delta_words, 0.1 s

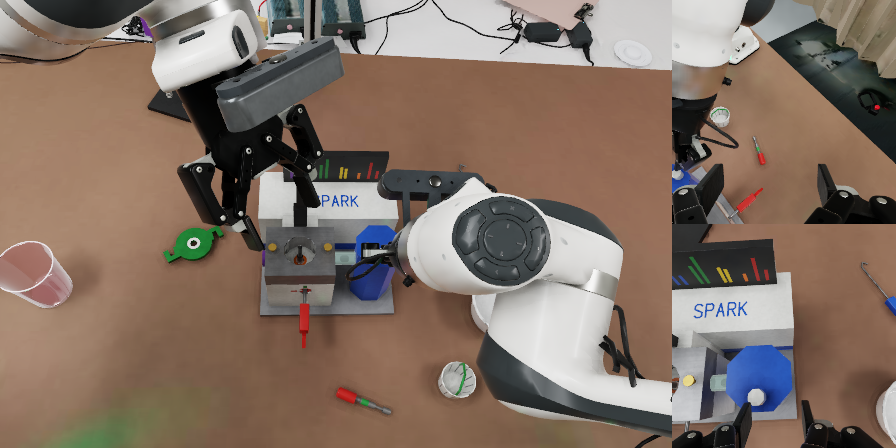R 138 635 309, -1 91 41, 100 0 2, 47. L -23 429 240, 40 74 -54, -66 -17 -73, 79. Camera 848, 6 87 49, 100 -7 0

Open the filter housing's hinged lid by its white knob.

R left 26 down 27 away 14 ccw 3 tipright 1 close 1 L right 0 tipaway 0 open 1
